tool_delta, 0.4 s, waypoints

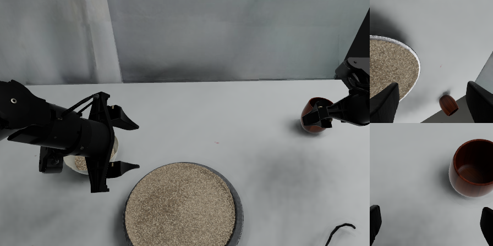R 309 381 413, -29 79 54, 95 17 26, 99. L -113 349 311, 47 74 48, -6 -51 86, 69. Camera 494, -2 69 73, 100 2 0

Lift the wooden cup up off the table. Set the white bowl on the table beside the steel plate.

R525547499485505489501 L552508488509511492501
